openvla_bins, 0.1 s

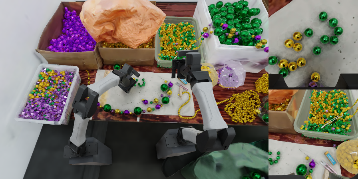R 259 -93 861, -4 -36 93, 100 -7 1, 73. L -57 11 1060, 27 21 94, 72 60 -34, 34. Camera 958, -2 -46 -89

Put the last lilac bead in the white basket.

128 128 128 128 128 128 251 128 129 129 127 128 129 114
